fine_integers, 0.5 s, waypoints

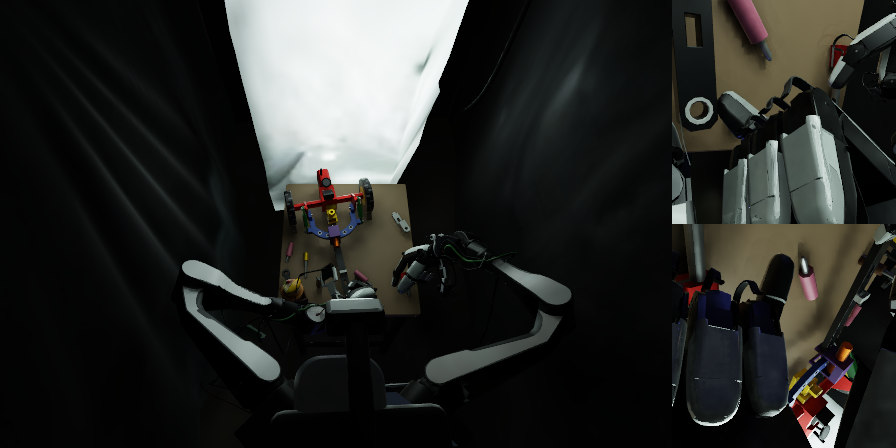R 308 -158 65, -32 94 -14, -51 -4 86, 65, tips 47 118 64, 48 28 72, 27 74 -2, 39 71 -18, 48 69 -36. L 283 -9 42, 23 10 -97, 23 -97 -5, 20, tips 33 -101 64, 36 -44 71, 25 -74 9, 40 -72 -4, 57 -69 -15. Camera -100 38 1163, 49 -1 -87, 1 -100 1
30773,-15783,6469,-9376,20859,19684,6499,4704,11791,6401,4823,2804,7190,2722,7372,-240,3904,7123,-1798,4794,6876,-3614,28255,-885,4150,-30232,-3389,-3753,2026,3297,-10122,6389,3596,-4427,7143,2516,-7404,871,4044,-7232,-438,5698,-6921,-1543

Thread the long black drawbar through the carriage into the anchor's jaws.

30798,-15800,6463,-9388,20883,19667,7051,4714,11715,6399,4838,2866,7173,2722,7372,-240,3912,7124,-1791,4784,6874,-3623,26682,-1166,4178,-30335,-3245,-3575,0,3298,-10134,6390,3596,-4421,7145,2519,-7404,874,4045,-7232,-435,5698,-6921,-1544
